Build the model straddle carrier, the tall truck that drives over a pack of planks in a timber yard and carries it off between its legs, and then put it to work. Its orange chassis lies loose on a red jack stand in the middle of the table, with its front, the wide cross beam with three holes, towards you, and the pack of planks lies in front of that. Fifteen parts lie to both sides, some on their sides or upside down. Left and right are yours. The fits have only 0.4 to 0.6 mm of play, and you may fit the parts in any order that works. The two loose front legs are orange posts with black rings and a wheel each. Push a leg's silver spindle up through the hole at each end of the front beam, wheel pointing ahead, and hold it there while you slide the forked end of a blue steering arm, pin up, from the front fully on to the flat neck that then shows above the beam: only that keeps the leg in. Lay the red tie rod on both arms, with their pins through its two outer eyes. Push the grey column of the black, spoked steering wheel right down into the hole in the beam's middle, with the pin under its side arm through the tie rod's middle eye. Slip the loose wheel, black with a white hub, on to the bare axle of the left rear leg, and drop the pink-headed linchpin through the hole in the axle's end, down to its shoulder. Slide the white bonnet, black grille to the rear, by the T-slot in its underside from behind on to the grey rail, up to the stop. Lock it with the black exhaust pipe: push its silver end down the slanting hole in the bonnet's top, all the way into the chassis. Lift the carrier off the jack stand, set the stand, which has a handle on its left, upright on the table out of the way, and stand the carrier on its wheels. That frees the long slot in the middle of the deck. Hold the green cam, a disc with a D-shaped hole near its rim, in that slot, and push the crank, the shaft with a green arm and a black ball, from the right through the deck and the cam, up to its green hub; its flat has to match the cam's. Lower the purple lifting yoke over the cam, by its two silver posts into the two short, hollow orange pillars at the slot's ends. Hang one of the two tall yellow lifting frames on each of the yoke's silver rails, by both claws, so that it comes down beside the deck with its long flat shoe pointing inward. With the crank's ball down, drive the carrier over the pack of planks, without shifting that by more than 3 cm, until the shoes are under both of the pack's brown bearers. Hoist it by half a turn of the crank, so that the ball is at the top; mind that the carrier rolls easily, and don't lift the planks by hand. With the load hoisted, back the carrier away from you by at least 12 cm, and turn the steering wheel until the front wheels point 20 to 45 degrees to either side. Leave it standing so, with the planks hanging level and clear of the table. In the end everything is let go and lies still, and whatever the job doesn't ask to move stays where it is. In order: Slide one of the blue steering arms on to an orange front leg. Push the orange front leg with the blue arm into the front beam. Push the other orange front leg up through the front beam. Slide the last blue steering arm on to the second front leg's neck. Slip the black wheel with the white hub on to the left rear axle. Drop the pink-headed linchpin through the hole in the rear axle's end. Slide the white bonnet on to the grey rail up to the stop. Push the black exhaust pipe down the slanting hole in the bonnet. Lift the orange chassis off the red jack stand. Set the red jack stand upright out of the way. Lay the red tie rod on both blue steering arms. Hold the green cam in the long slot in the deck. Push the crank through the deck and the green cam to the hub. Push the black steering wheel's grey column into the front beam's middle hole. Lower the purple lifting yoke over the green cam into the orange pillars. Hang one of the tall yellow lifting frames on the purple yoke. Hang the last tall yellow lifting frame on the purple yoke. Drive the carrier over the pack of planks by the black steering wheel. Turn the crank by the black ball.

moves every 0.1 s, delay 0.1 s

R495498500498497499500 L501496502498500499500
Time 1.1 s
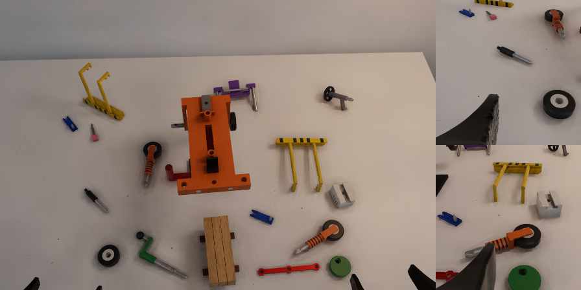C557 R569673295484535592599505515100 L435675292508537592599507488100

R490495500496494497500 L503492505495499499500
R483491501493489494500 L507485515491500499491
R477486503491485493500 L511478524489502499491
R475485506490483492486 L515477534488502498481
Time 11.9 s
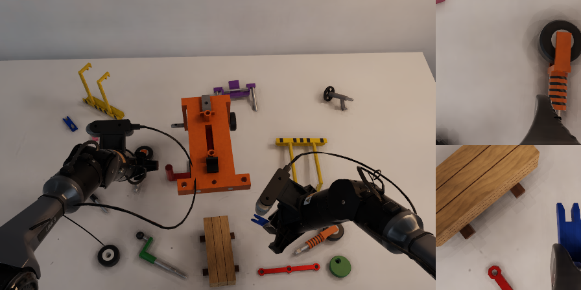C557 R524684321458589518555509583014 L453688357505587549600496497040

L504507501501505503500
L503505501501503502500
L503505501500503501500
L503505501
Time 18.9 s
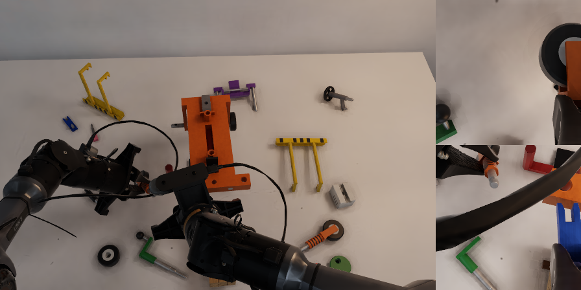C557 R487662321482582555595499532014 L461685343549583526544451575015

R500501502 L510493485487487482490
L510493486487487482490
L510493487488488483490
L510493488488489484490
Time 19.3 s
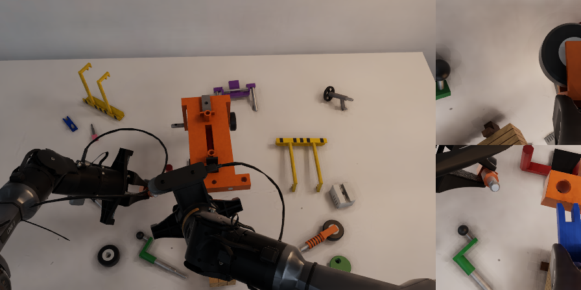C557 R487663321484582555595498531014 L463685340559577524522456587015

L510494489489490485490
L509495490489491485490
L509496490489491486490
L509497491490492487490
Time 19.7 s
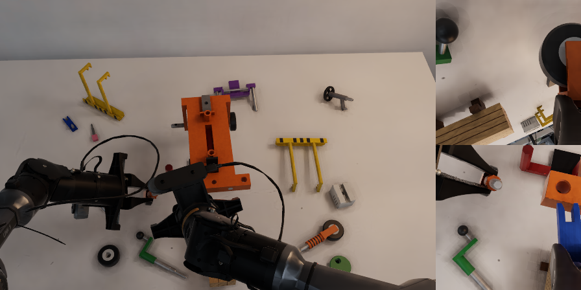C557 R487663321484582555595498531014 L465684338567570525504463593015

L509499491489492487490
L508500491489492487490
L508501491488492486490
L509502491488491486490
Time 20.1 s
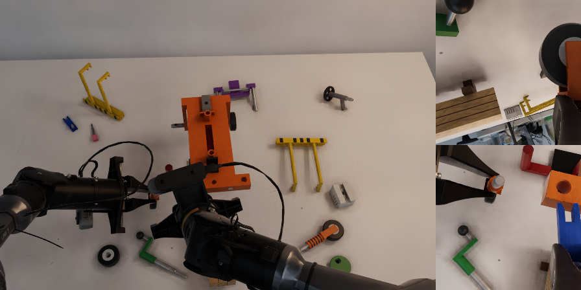C557 R487663321483582555595498531014 L466684337572564526490472595015

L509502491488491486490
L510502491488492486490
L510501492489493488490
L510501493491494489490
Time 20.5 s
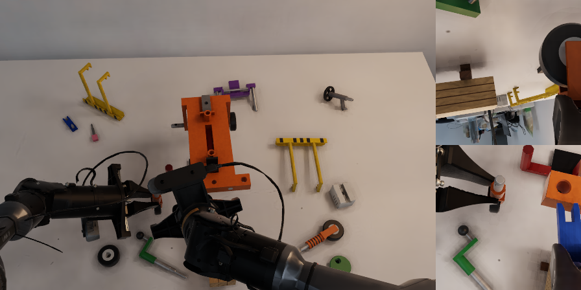C557 R487663321483582555595498531014 L467686336576558528476484596015

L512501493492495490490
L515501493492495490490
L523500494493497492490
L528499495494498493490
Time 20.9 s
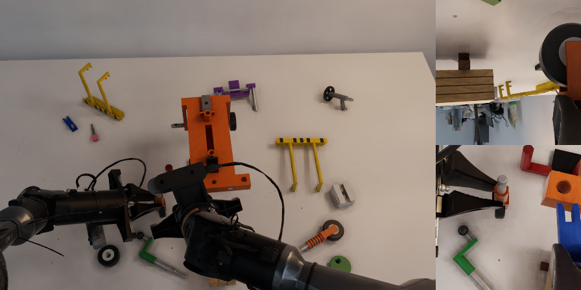C557 R487663321483582555595498531014 L469687335578554531468493594015

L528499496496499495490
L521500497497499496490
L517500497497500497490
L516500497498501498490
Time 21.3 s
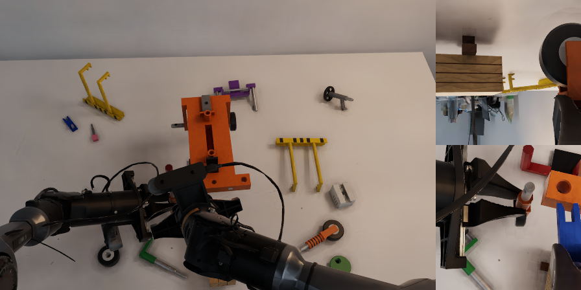C557 R487663321483582555595498531014 L476687335579552531466497594015

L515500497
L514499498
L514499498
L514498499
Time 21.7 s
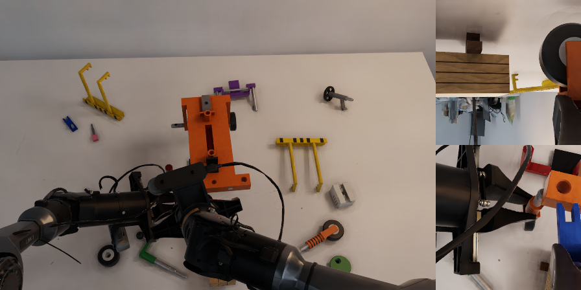C557 R487663321483582555595498531014 L480687335579553530466497594015

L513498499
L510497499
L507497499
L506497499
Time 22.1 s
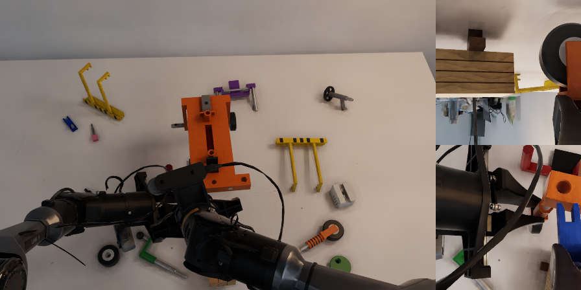C557 R487663321483582555595498531014 L482687335579553530466498594015

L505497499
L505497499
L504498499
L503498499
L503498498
